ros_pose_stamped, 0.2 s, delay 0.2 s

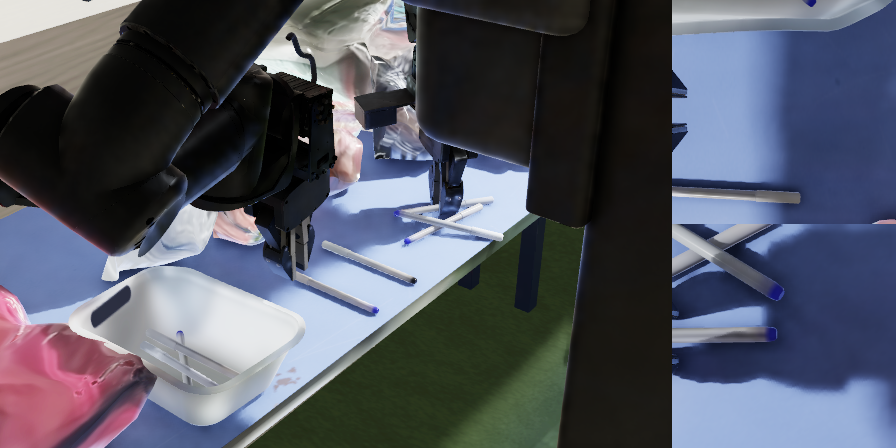R 182 -233 16, 0 0 -100, 81 -59 0, 21. L 160 119 98, 8 -12 -99, 4 -99 13, 16. Camera -499 881 724, 53 -68 -50, -79 -62 0
right_pose: {position: {x: 0.1822, y: -0.2328, z: 0.0159}, orientation: {x: 0.891, y: 0.454, z: -0.001, w: 0.002}}
right_gripper: {position: 0.0213}
left_pose: {position: {x: 0.1600, y: 0.1194, z: 0.0980}, orientation: {x: 0.997, y: 0.021, z: 0.040, w: 0.063}}
left_gripper: {position: 0.0155}

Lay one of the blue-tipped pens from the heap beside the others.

right_pose: {position: {x: 0.1826, y: -0.2314, z: 0.0134}, orientation: {x: 0.891, y: 0.455, z: -0.003, w: 0.000}}
right_gripper: {position: 0.0000}
left_pose: {position: {x: 0.1598, y: 0.1684, z: 0.1078}, orientation: {x: 0.997, y: 0.046, z: 0.057, w: 0.026}}
left_gripper: {position: 0.0151}
